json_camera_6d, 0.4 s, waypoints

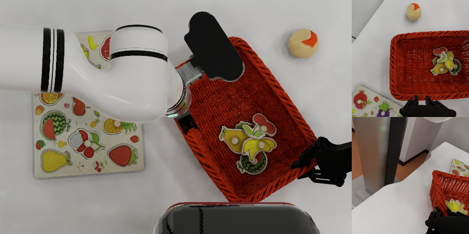R 226 94 763, -71 30 64, -51 -85 -16, 14. L 9 -9 734, 8 12 99, 47 87 -15, 21. Camera 851, -2 -17 -99
{"right": {"position": [0.226, 0.094, 0.763], "rotation": [-0.492, 0.438, -0.752, -0.507, -0.847, -0.161], "gripper": 0.014}, "left": {"position": [0.009, -0.009, 0.734], "rotation": [0.878, -0.479, -0.011, 0.472, 0.869, -0.148], "gripper": 0.021}}

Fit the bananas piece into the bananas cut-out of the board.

{"right": {"position": [0.226, 0.094, 0.763], "rotation": [-0.492, 0.440, -0.751, -0.507, -0.846, -0.163], "gripper": 0.010}, "left": {"position": [0.129, 0.028, 0.742], "rotation": [0.992, -0.045, -0.117, 0.020, 0.978, -0.207], "gripper": 0.020}}
